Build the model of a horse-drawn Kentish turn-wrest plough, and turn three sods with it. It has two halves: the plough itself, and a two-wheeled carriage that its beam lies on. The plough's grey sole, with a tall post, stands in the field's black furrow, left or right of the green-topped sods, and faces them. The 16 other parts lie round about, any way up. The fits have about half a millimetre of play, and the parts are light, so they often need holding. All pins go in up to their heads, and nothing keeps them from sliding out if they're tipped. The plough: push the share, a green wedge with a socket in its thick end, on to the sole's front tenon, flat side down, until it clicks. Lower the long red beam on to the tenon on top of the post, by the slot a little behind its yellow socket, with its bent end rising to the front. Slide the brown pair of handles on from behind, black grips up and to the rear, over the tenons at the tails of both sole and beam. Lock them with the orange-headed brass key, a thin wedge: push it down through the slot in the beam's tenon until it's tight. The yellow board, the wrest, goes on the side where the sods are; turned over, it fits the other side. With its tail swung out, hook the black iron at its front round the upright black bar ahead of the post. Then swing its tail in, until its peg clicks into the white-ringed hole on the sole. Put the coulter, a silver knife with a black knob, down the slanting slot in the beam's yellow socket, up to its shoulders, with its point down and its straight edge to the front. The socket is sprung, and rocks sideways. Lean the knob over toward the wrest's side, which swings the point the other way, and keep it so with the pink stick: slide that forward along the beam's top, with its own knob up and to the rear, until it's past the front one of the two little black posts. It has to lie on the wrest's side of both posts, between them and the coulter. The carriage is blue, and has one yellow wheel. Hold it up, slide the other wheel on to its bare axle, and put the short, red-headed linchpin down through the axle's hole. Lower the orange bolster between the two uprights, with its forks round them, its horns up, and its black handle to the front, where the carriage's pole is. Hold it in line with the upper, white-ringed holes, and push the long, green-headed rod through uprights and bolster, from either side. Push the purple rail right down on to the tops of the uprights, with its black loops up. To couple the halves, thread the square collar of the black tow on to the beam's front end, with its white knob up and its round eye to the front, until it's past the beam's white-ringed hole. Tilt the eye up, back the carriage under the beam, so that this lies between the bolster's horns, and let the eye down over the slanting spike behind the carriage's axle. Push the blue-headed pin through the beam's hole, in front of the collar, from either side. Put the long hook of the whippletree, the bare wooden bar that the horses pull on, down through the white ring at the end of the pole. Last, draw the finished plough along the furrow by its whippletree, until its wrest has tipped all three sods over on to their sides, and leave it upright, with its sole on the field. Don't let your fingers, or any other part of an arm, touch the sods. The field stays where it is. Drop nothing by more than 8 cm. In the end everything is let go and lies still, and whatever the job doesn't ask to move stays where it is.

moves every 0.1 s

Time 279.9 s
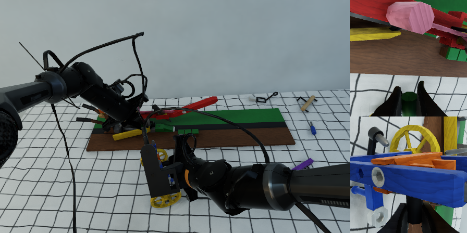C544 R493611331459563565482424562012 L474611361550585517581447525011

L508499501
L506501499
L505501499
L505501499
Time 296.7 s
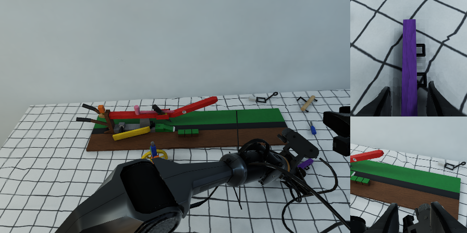C544 R564561319475542587596497529026 L575631334562571533546501411027

L498502499
hold
L499500500500500500478
L500500500500500500478
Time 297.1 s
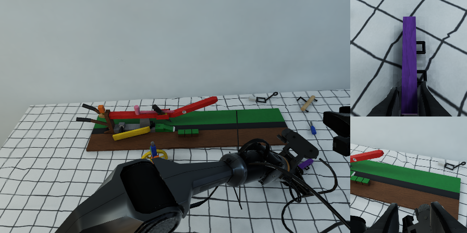C544 R564561319475542587596497529026 L575631334562572533546501411015

L500500500500500500490
L500500500500500500495
L500500500500500500495
L500500500500500500495
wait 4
R505501508505500491500 L499488500
R510501517511499482500 L498476500
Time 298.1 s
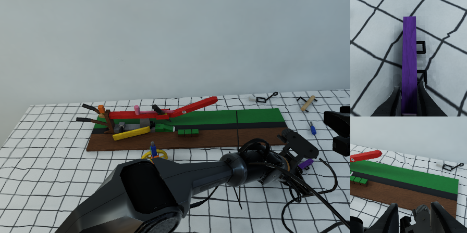C544 R565561320476540588595493529026 L574631333561572533546501411011

R512500523517496472500 L478468506496501503490
R510500526520494465500 L459461513493502505490
R504504525520491461500 L443457511491505504490
R498505522519488460500 L433459510488506503490
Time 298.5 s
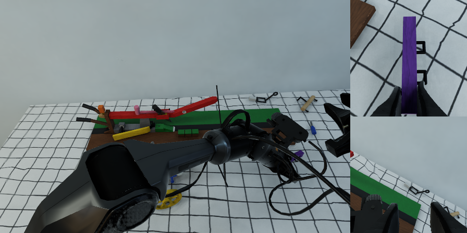C544 R567561327482527595583453529026 L562619335558578524543496410011

R489508517518485460505 L434457499487510499490
R483511513517482460505 L439453489488513494490
R475516506516479462500 L449447481491515488490
R470521501515476463500 L457444478493515484490
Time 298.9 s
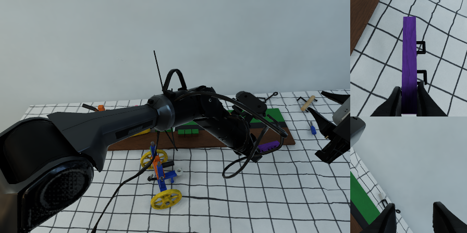C544 R562565330473518595548417529030 L542604333565576506530482407011

R465527494513473465500 L467447480496513483490
R461532488511470467500 L474452482498511483490
R462534482509471471500 L481461486500508485490
R464534479507472475500 L486469488501506488490
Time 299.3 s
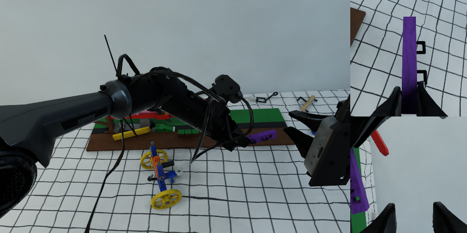C544 R550574326451519585505403525030 L534590329577564498517476404011

R472529480505477482500 L492480493501503492490
R479524483502482487500 L496488496500502495490
R488516490500489493500 L497493498
R494510495499495496500 L498495499
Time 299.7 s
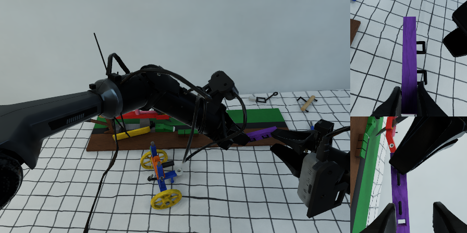C544 R544580320439523575487403519030 L533587327580560496513476404011

R498506499 L498496499
R499505500 L498495499
R499505500 L498496499
R499505500 L499497499
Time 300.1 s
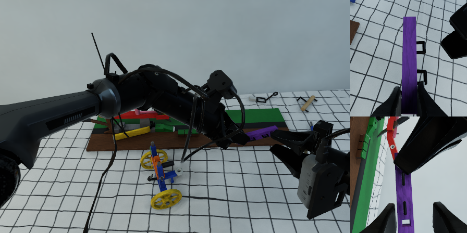C544 R543580320438523575486403519030 L533586327580559496513475404011

R500505501
R500504501
R500503500
hold
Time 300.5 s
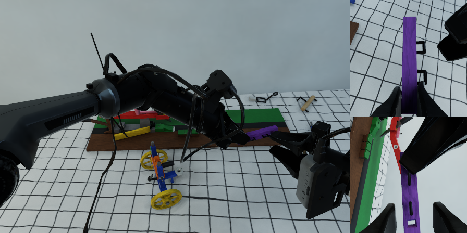C544 R543581320438525575486403520030 L533586327581559495513475404011

hold
hold
hold
R494503507
R488506513499500498500
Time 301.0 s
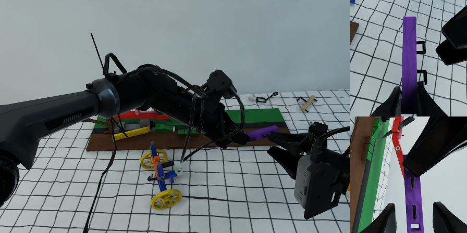C544 R542583321438526574485404522030 L533586327581559495513475404011

R486505518
R487501521
R491496516503501500500
R496494510503501501500
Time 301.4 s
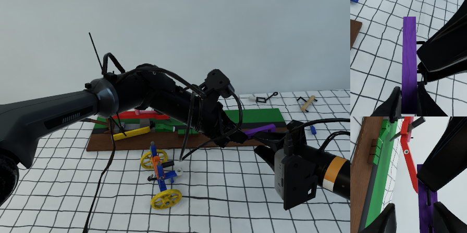C544 R538587325438530573483405525030 L532586328581559496514475404011

R499493506503501501500 L502500498
R500493505 L502499497
R500493504 L502500497
R499493504 L502499497
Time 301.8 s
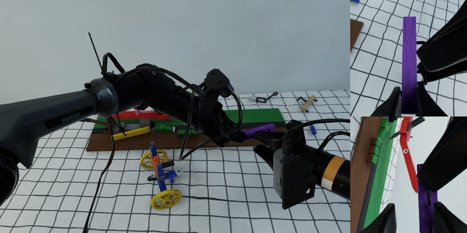C544 R538587326439530573483404524030 L532586328581559497514476404011

R499493504 L502500497
R500493503 L502499497
R499494502501500501478 L502499497
R500495502501500501478 L502500496
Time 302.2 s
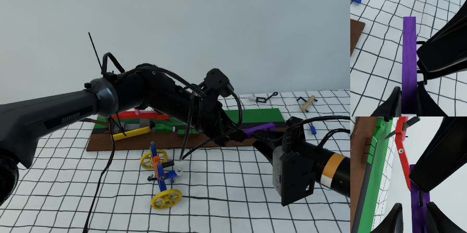C544 R537585327438527574484404522014 L532586329581559498515476404011

R501499500500500500490 L502500496
R502503499 L502500496
R502503499 L502500496
R502503499 L501500497
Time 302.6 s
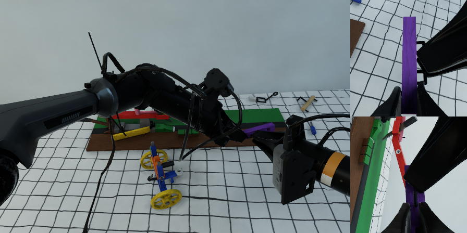C544 R537584327438527574484404522008 L532586329580559498515476404011

R502503499 L501500497
R501503499 L501500497
R501503500 L501500497
R501503500 L501500498
R501502500 L501500498
R501502500 L501500498
R501502500 L501500498
R501502500 L501500498
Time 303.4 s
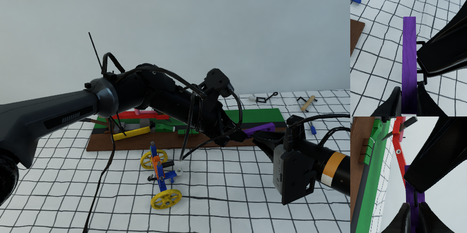C544 R537584327438527574484404522008 L532586329580559498515476404011

R501502500499501500493 L501500498
R501502500499501500493
R501502500 L500499498
R501502500
R501502500 L500499498
R501502500
R501502500
R501502500
R501502500
R501502500
R501502500
R501502500
R501502500
R501502500499501500530
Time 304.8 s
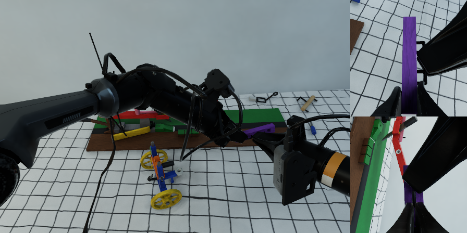C544 R537584326438527574484404522007 L532586328580559497514476404011

R501502500499501499530
R500501501500500500520
R498495502 L499501498
R498494502 L499502498
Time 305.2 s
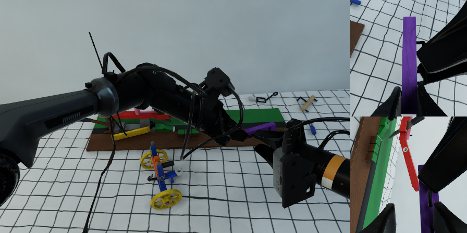C544 R538586326439530574482405524030 L532585329581559497515476404011

R498494502 L499502498
R498494502 L499502498
R498494502 L499502498
R498494502 L499502498
R498494502 L499502498
R498494502 L499502498
R498494502 L499502498
R498494502 L499502498
R498494502 L499502498
R497494502 L499502498
R499493500 L499502498
R501492497 L499502498
R503492495 L499502498
R504491494 L499502499
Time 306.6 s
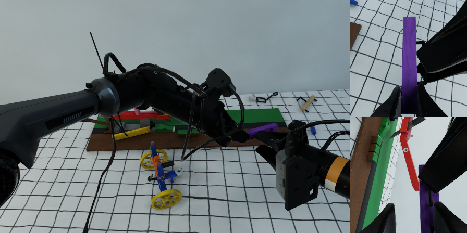C544 R539586325439530573481405523031 L533585327581558496513475404011

R504490495 L498502501
R505490495 L497502503
R503491496 L497502505
R500493497 L497502506
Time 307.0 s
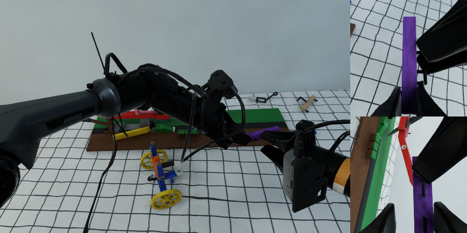C544 R541585324439529574482404523031 L533585326581558494511474404011

R498495498 L497501507501497501490
R498495499 L497502507501497501490
R498495499 L497502507501497501490
R498495499 L497501507501497501490
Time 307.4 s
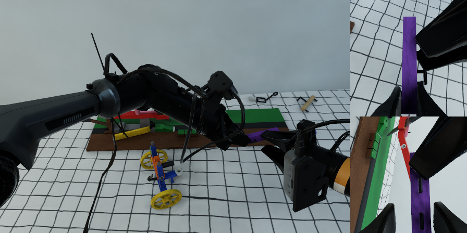C544 R541585324440529574483404524031 L533586326580559494511474404011

R497495498 L498500507
R497496498 L499499507
R497497498 L499499506
R498498499 L499499505
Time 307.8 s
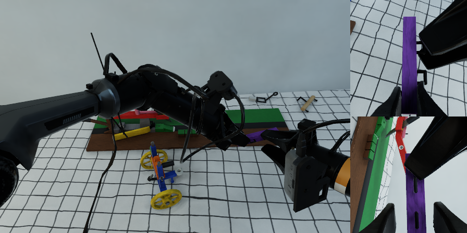C544 R541584324439528574484404523031 L533586326580560494512475404011

L499499505
L499499504
L500499502
hold
R499501501
R498502503
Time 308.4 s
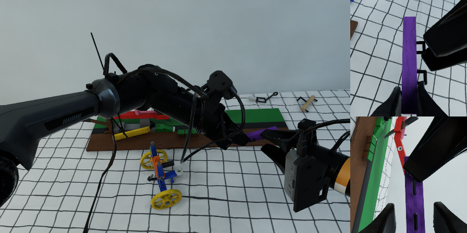C544 R541583324439527574484404522031 L533586326580560495513475404011

R496502505
R495503506
R495503506
R495502507
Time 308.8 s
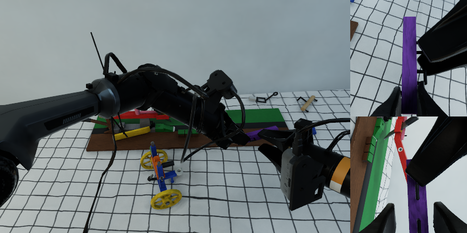C544 R539584324439527574485404523031 L533585326580559495513475404011

R495502507500500500500
R495502507
R497501506
R497500504
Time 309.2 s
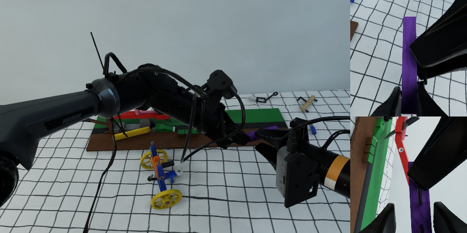C544 R539585326439527574485404523031 L533585326580559495513475404011

R498499503
R498499503
R498499503
R498500503
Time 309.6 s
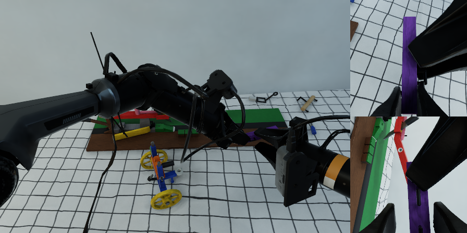C544 R538585326439527574485404523031 L533585326580559495513475404011

R499500502
hold
R500499500500500500477
R500500500500500500477
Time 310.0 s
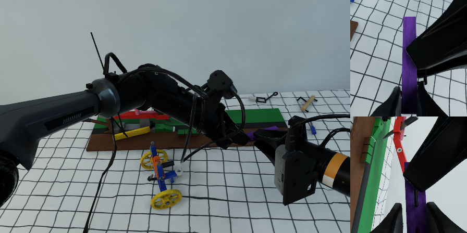C544 R538584327438527574485404523018 L533586326580560495513475404012

R500500500500500500489
R500502500500500500493
R500502500500500500493
R501502499500500500493
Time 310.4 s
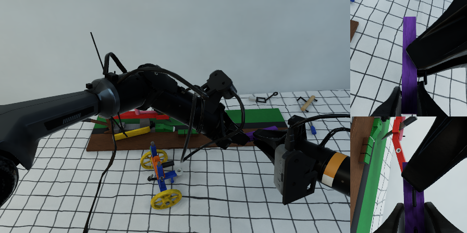C544 R538584327438527574485404522016 L533586327580560495513475404012

hold
hold
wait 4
L500500500500500500514
L500500500500500500512
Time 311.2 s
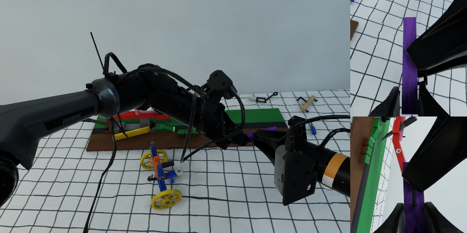C544 R538585326438527574485404522016 L533586326580560495513475404018

L500500500500500500509
R500498501
R500497502
R500498502
R500498502
R500498502
R500498501
R500498501
R500498501
hold
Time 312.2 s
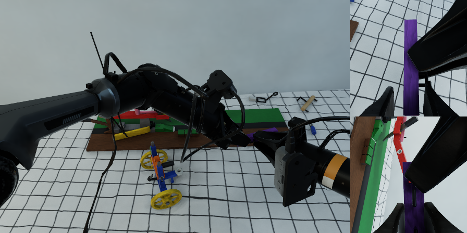C544 R538585326438527574485404522016 L533586327580560495513475404022

hold
hold
hold
R495497515491505504490 L491494501
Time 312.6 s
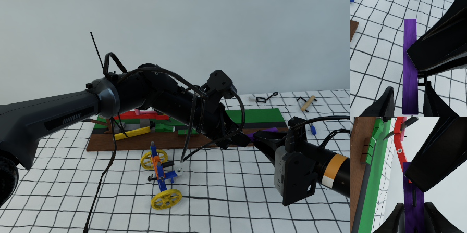C544 R538585327439527574485404523016 L532585327580560495513475404022

R490495530483511509490 L482487501
R482493543474519515490 L466483504500495502500
R478495548469524519490 L454483504500491505500
R478499546464529521490 L442487500499485509500
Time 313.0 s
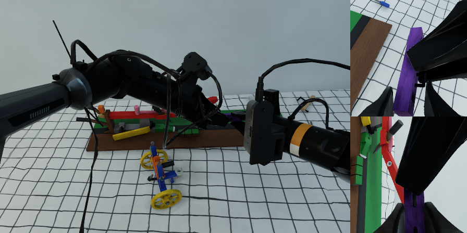C544 R525578337441533573504410544016 L520578337579560513529481406024

R482505544461533521490 L435492494497481512500
R484512537459537521490 L431496486496479512500
R481514528459538521490 L430498483496478511500
R463510509464533521490 L426495494501472509500
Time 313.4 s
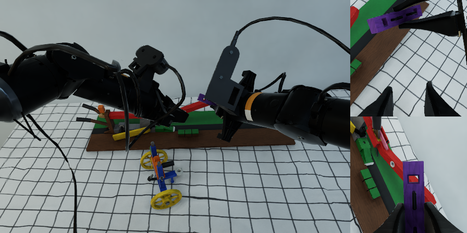C544 R518580350461555574545441567016 L497573334567568530554484417024

R453507497468530520490 L423492503504468508500
R451510483468530519490 L422491502507466506500
R450513473467531517490 L422490499509466505500
R452514461468532514490 L422489493511466503500
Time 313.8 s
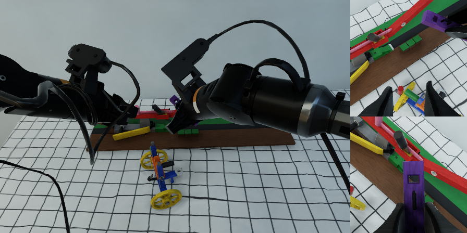C544 R500581345471572563576477561016 L472569333546568558582494443024

R454516453468531512490 L423488489512466502500
R463517452473527508490 L427487485513468501500
R471519455477523505490 L431487482514469501500
R485522472486514502490 L442489481514473501500
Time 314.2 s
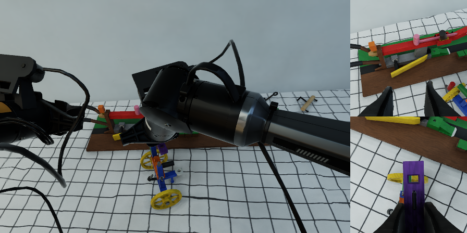C544 R487586330480585548592500538016 L448564328520558579597500476024

R494525486493507500490 L451491481514477501500
R499518496498503499490 L463494485511483501500
R501513499 L471495488509487501500
R501508500 L484497494505493501500
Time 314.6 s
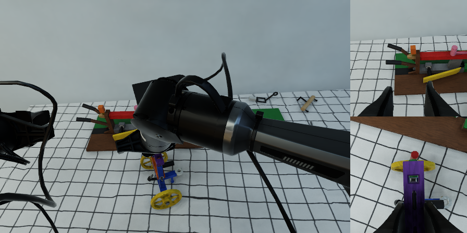C544 R486590328482587546594502533016 L436561323504547588600501495024

R501505501 L492499498503496501500
R501505501 L496501500
R501505501 L497502501
R501504501 L499502501
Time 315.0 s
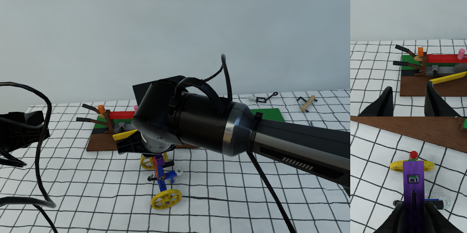C544 R486591328482587546594501533016 L434561322500546589600501499024

R500503501
hold
hold
hold
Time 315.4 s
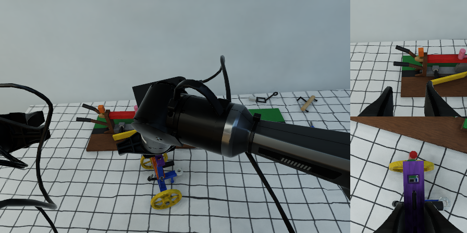C544 R486591328483587546594501533016 L434561322500546589600502499024

hold
hold
R501501501494501499490
R501503502489502497490
R501501501490502498490
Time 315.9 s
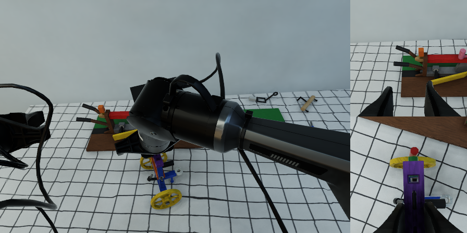C544 R485592328485590541594501533016 L434561322500546589600502499024

R503499501493502499490
R503498500497501500490
R502497500
R502497500
